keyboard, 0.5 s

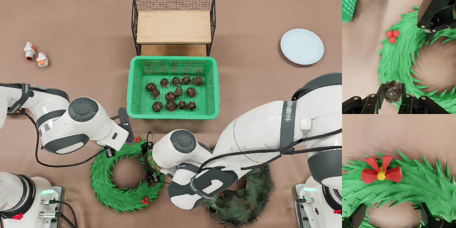R -122 1019 173, -42 91 -8, 20 1 -98, 89. L -235 972 253, -1 100 -1, 31 -1 -95, 31. Camera 1051, -2 93 36, 100 2 0

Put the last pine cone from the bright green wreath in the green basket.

L> x31
